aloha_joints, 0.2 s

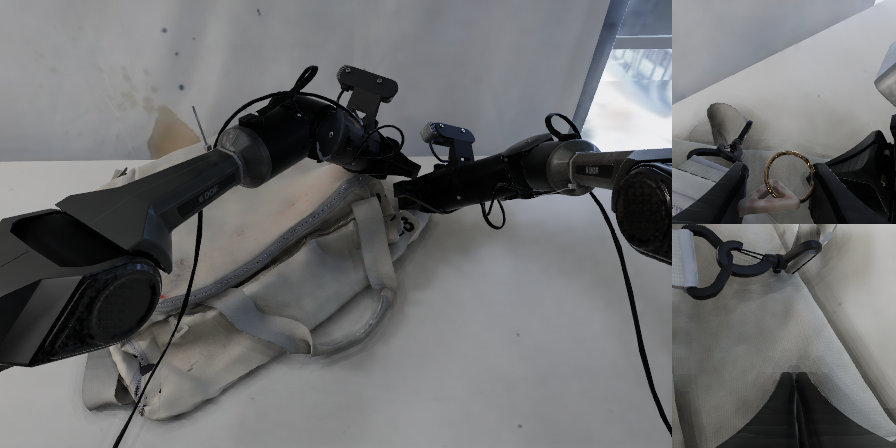R joints 5 142 -105 66 36 -61, 584 -136 45, 52 58 -63, 43 -81 -39, 0. L joints -36 147 -139 1 31 2, 574 -87 134, 69 -43 -58, -57 -81 -8, 33. Camera -5 -26 484, 77 0 -64, 0 -100 -1
[-0.632, 2.571, -2.430, 0.015, 0.543, 0.036, 0.34, 0.093, 2.479, -1.830, 1.159, 0.636, -1.063, 0.00]

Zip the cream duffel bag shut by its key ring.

[-0.713, 2.530, -2.405, -0.015, 0.599, 0.034, 0.00, 0.088, 2.514, -1.812, 1.133, 0.622, -1.078, 0.00]
